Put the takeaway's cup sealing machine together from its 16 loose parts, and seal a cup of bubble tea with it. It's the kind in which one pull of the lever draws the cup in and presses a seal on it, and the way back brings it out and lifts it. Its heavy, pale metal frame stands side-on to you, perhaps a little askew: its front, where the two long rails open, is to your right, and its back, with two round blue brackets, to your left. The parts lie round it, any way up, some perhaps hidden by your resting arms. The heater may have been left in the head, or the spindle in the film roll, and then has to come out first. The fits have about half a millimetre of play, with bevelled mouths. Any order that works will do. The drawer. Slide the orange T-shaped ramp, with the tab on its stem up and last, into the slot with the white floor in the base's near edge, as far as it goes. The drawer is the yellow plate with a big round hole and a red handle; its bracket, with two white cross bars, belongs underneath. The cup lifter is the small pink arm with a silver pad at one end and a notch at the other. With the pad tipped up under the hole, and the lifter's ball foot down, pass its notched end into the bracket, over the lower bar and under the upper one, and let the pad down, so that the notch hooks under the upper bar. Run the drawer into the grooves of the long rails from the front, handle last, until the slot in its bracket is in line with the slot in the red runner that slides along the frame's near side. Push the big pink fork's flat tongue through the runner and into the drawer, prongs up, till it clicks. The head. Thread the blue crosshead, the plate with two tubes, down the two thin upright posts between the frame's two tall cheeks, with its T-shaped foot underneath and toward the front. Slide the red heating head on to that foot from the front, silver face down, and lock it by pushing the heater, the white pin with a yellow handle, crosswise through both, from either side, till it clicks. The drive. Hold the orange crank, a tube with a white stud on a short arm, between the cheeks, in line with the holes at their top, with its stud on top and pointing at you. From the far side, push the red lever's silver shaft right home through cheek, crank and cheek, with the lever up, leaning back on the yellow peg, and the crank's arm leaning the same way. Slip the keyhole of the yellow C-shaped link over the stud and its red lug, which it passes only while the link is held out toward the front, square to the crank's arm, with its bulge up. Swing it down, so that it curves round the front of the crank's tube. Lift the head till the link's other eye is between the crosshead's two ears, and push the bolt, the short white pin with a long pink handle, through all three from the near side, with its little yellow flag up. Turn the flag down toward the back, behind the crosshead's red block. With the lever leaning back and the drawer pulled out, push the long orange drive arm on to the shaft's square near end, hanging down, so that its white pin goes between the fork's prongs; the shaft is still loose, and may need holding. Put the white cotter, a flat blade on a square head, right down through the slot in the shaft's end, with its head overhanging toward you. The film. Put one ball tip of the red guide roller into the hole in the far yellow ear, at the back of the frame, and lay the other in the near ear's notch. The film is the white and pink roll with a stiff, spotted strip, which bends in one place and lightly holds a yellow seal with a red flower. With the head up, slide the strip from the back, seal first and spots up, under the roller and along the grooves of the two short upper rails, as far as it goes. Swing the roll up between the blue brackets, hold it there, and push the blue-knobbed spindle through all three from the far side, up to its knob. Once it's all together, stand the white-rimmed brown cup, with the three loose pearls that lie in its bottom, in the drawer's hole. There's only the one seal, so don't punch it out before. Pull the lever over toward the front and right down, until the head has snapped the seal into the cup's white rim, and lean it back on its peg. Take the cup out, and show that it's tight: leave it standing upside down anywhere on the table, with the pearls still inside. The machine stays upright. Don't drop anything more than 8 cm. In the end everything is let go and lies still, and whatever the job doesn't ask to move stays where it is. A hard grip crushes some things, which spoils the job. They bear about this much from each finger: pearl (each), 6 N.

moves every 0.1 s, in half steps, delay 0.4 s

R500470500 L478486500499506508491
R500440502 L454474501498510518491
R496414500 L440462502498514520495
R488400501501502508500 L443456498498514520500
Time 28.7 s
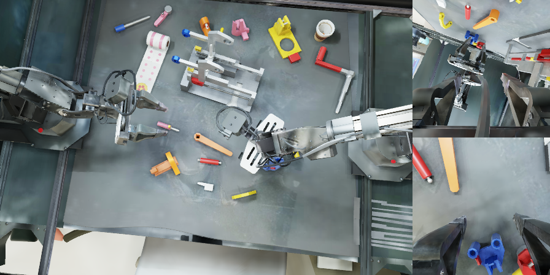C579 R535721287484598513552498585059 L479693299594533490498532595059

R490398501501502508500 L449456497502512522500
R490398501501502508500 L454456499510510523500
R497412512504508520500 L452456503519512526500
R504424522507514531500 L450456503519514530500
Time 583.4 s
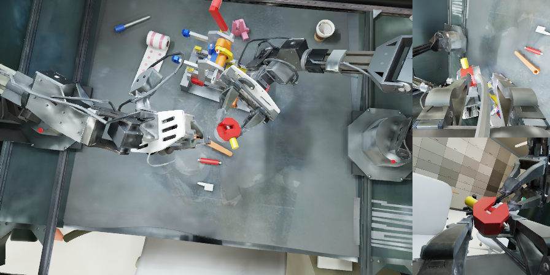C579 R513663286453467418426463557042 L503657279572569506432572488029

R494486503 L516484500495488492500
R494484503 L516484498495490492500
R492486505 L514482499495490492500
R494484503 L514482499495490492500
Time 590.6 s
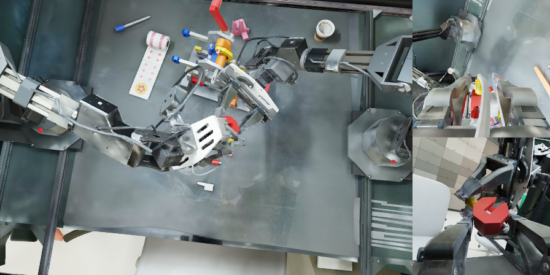C579 R512661287453466418427462557042 L519660278577562515443577470029

L495504494
L495506494
L497504494
L497504494
L497504494
L495506494
L495506494
L495506494
L496506496
L498504496
L498504496
L498506496
L498506496
L498504496
L498506496
L496506496
L498504496
L498504496
L498504498
L498506496
L496506496
L495508494500502504500
L496508496
L497504494
L498502496
hold
L498502496
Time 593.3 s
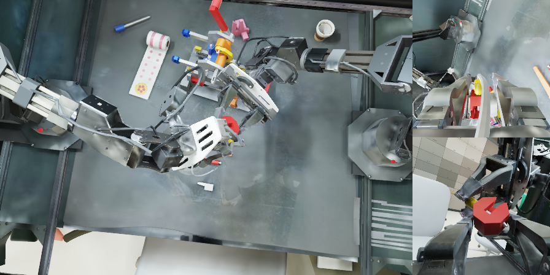C579 R512661286453466418427462557042 L519661278576563515442576471029

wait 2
L498502498500502500471
L500502498500500500471
L498500498500500500485
R502496502 L495506494500500502495
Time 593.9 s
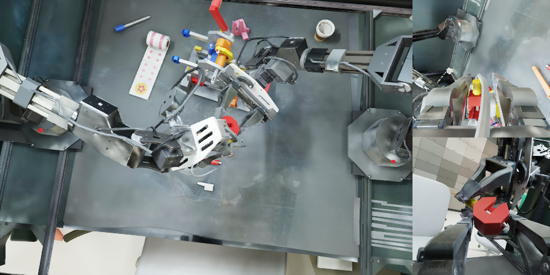C579 R512661286453466418427462557042 L519661278576564515442576471029

R502496500 L495504494498500502495
R502498502 L496506496498500502495
R502496502 L496506496
R502498502 L496506496
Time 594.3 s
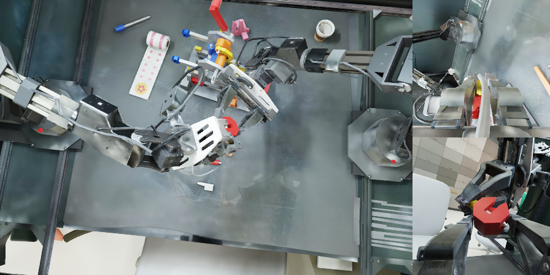C579 R512661286453466418427462557042 L519660278577562515443577472006

R502498502 L496506496
L496504496
L496506496
L496506496
R502498502 L496506496
L494508497
L493508495
L493506495
L496506496
L496506496
L493506493500500502507
L493506487500500500500
L494506481
L495506472
L497510468
L499506466
R498502504 L498504464
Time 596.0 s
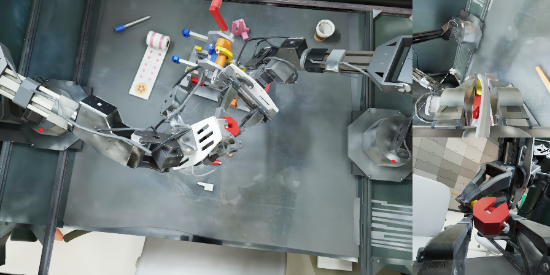C579 R512661286453466418427462557042 L520660278577561516444578472006

R499502506 L498502462
R499500506 L498502460
R497502508 L498500458
R495500511 L497502454
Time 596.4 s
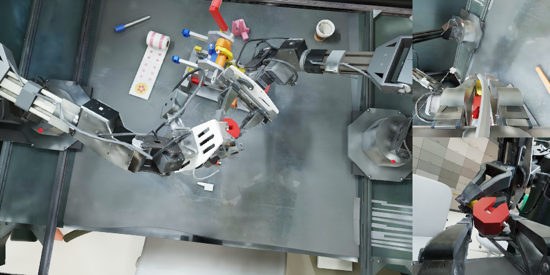C579 R512661285455466418427462556042 L520660277577562517444578472006

R497500512 L497500452
R495500513 L497500454
R495500513 L497502454
R495500513 L498502458
